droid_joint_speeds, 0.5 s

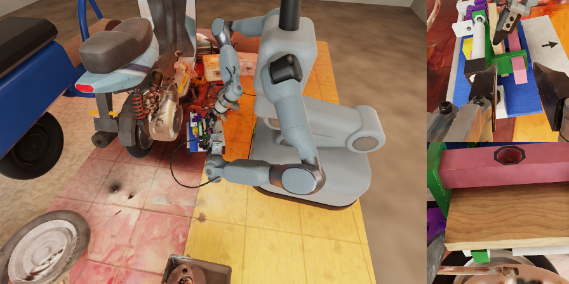R joints 10 70 -101 115 -69 -20 -65, 342 6 197, 53 19 -83, -34 94 0, 98. L joints 99 -40 -28 -105 -14 -21 46, 266 149 259, 32 -85 -41, -95 -27 -18, 28. Camera 63 880 1126, 16 -63 -76, -97 -25 0

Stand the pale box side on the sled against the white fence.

[-0.06, -0.01, 0.02, -0.04, -0.04, 0.02, 0.01, 0.44, 0.00, 0.00, 0.00, 0.00, 0.00, 0.00, 0.00, 0.72]
